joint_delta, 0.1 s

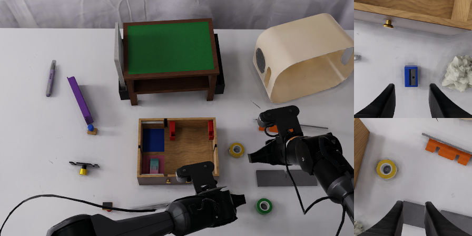R joints 6 87 -55 2 40 -2, 335 -211 137, 40 11 -91, 24 -97 -1, 22. L joints -68 116 -83 16 58 -86, 219 -52 63, 25 4 -97, 20 -98 1, 34. Camera -9 8 972, 45 1 -89, 2 -100 0

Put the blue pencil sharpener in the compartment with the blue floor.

R500500500500500500501 L494510507510490483501
